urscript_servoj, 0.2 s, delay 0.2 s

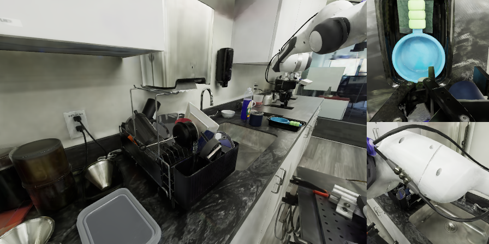R joints -46 50 -32 -72 26 114 -66, 286 -689 170, 0 0 -100, 27 96 0, 56. Camera 305 480 402, 54 -77 -34, -82 -58 -1
servoj([-0.8113, 0.8683, -0.5546, -1.2481, 0.4608, 1.9907, -1.1525])
rq_move(94)

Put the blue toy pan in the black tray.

servoj([-0.8136, 0.8743, -0.5552, -1.2350, 0.4604, 1.9850, -1.1508])
rq_move(95)
